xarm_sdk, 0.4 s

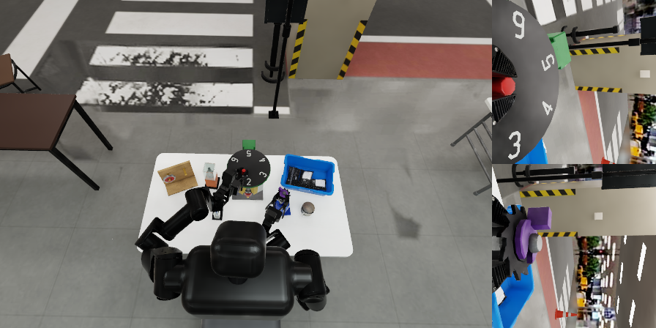R 448 -219 204, 88 -48 -1, -48 -88 0, 32. L 509 -6 347, 81 -47 -35, -49 -87 1, 18. Camera -106 -16 1473, 51 0 -86, 2 -100 1
right.set_servo_cartesian([447.8, -219.0, 203.9, -158.2, -89.4, -50.4])
right.set_gripper_position(287)
left.set_servo_cartesian([509.5, -5.5, 347.3, 178.0, -69.7, -27.5])
left.set_gripper_position(164)

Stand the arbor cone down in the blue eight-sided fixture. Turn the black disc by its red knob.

right.set_servo_cartesian([454.0, -228.2, 203.1, -121.9, -89.0, -92.9])
right.set_gripper_position(163)
left.set_servo_cartesian([509.5, -5.4, 347.3, 177.9, -69.8, -27.5])
left.set_gripper_position(120)
